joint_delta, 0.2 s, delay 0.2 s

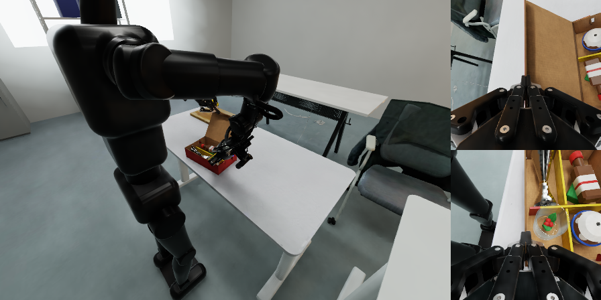R joints 78 -17 -46 81 63 12 -13, 271 -73 66, -6 56 -82, 99 15 3, 3. L joints -48 35 -30 -90 -15 26 26, 455 111 208, 51 -50 -70, -84 -13 -53, 3. Camera -128 -590 602, 55 60 -58, 74 -67 1

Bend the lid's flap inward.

R500500500500500500500497 L520504504475523505460497
